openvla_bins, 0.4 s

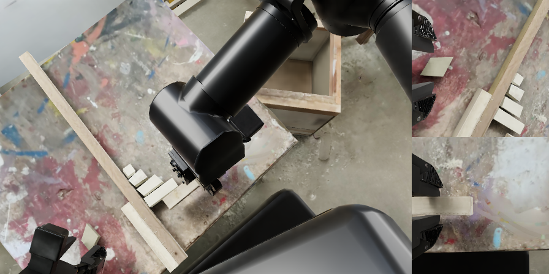R -8 85 828, 0 25 97, 63 75 -20, 27. L -259 228 799, 13 -18 98, 95 32 -6, 45. Camera 877, 0 -25 -97

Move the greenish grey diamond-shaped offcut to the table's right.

118 133 126 128 128 128 48 128 128 128 128 128 128 140
